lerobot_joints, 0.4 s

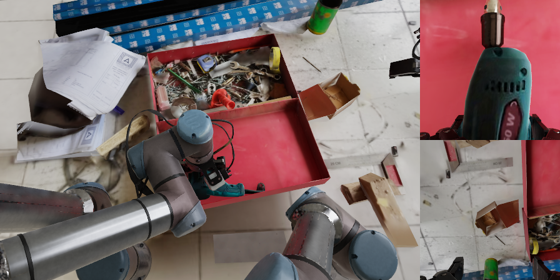R joints 44 -127 111 -95 -71 -40, 371 -388 414, 48 -2 -88, 4 100 0, 87. L joints 27 -102 138 -125 -94 117, 248 86 79, -7 -1 -100, 2 -100 1, 83. Camera 3 56 944, 38 0 -92, -2 -100 -1
{"right_j1.pos": 43.7, "right_j2.pos": -126.7, "right_j3.pos": 110.6, "right_j4.pos": -94.7, "right_j5.pos": -71.0, "right_j6.pos": -40.0, "right_grip.pos": 100, "left_j1.pos": 27.0, "left_j2.pos": -102.4, "left_j3.pos": 138.5, "left_j4.pos": -125.0, "left_j5.pos": -93.8, "left_j6.pos": 116.7, "left_grip.pos": 94}

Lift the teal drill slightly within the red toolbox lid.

{"right_j1.pos": 43.7, "right_j2.pos": -126.7, "right_j3.pos": 110.6, "right_j4.pos": -94.7, "right_j5.pos": -71.0, "right_j6.pos": -40.0, "right_grip.pos": 100, "left_j1.pos": 27.5, "left_j2.pos": -102.6, "left_j3.pos": 138.2, "left_j4.pos": -124.2, "left_j5.pos": -94.2, "left_j6.pos": 117.2, "left_grip.pos": 49}
